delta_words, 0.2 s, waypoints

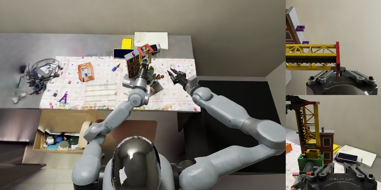R 168 965 628, -48 36 80, 85 -2 52, 24. L 27 825 657, 20 0 98, -1 -100 0, 8. Camera 1221, 0 90 43, 100 0 0

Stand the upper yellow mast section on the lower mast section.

R right 0 open 1 L right 2 down 6 near 2 tipaway 0 close 8
